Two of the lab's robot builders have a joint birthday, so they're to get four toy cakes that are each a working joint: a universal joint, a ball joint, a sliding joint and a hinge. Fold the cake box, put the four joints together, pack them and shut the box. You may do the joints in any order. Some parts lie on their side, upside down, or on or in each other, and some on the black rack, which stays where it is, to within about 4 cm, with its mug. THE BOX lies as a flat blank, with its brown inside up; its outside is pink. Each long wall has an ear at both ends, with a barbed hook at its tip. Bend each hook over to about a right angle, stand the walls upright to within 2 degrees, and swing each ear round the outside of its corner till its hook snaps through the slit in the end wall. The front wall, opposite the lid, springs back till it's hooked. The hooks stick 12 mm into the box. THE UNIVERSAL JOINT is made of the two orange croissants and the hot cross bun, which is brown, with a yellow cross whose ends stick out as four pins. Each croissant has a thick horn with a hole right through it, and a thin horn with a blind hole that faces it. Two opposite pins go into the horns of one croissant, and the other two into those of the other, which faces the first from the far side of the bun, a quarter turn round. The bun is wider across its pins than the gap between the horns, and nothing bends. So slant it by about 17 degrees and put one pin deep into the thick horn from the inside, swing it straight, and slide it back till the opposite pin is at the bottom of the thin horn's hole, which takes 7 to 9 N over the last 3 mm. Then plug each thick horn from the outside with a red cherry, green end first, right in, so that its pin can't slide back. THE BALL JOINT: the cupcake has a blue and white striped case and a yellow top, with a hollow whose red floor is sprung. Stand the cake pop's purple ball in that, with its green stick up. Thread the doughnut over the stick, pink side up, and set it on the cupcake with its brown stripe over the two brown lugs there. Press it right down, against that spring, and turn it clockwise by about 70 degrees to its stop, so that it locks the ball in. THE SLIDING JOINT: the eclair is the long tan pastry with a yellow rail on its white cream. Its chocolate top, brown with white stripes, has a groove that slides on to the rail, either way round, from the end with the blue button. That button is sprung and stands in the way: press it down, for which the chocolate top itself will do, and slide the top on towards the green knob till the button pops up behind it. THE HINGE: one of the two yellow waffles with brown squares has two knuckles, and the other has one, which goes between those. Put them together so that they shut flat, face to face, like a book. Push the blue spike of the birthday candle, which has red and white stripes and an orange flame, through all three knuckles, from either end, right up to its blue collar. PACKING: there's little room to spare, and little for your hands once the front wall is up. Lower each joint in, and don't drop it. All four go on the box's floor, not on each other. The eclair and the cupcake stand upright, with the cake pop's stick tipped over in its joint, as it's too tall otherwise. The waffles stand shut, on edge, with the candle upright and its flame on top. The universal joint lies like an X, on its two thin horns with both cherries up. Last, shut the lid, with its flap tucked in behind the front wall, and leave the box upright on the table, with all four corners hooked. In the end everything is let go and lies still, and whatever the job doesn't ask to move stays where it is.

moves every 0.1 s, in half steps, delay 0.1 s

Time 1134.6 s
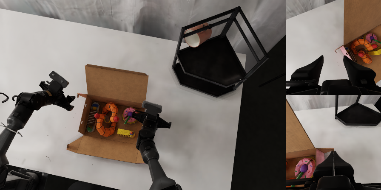C574 R513797320519574564596500471003 L426779335533587536575499434063

L561516516502520498500
L547520511502516498500
L537524508502512500500
L530524505502510500500
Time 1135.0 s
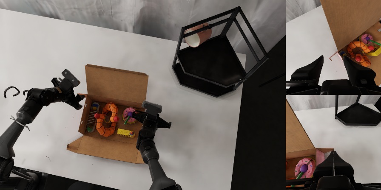C574 R513797320519574564596500471003 L434782336537587533568499427063

L526522505500506500500
L522518506500506500500
L520518506
L520516504502506498500
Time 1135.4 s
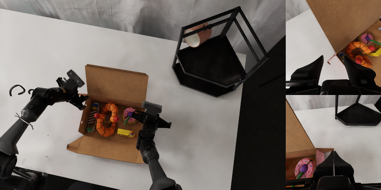C574 R513797320519574564596500471003 L437784337538587532565499424063

L520516504
L518514504
L512514501
L508512499
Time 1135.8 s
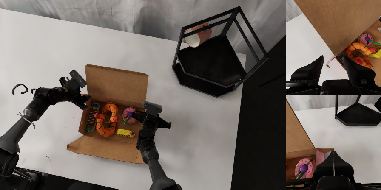C574 R513797320519574564596500471003 L439786337539586532564499423063

L506510499
L506508499
L504508498
L504510498
L504510498
L504510498
L504510498
L504510498
L502508498
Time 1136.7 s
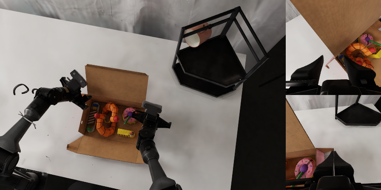C574 R513797320519574564596500471003 L439786338539586532564499423063

L502506498
L500504498
L500504498
L500504498
L500504498
L500504498
L498504498
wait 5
